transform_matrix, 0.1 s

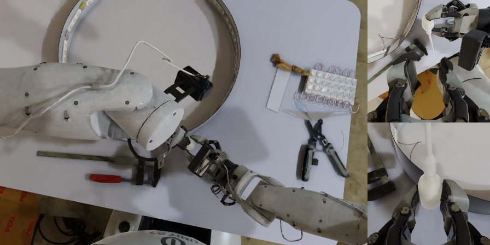R 311 7 93, 44 85 -30, 90 -43 10, 32. L 307 38 249, 3 -17 -98, -49 -86 14, 29. Camera 220 3 897, 18 3 -98, 19 -98 0
right matrix: 0.046 0.898 0.438 0.311 0.314 -0.429 0.847 0.007 0.948 0.098 -0.302 0.093; gripper: 0.032
left matrix: 0.872 -0.489 0.030 0.307 -0.477 -0.862 -0.173 0.038 0.110 0.136 -0.984 0.249; gripper: 0.029

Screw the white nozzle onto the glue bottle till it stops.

right matrix: 0.043 0.899 0.436 0.312 0.315 -0.426 0.848 0.007 0.948 0.101 -0.302 0.094; gripper: 0.000
left matrix: 0.868 -0.495 0.035 0.308 -0.483 -0.859 -0.168 0.037 0.113 0.129 -0.985 0.244; gripper: 0.028
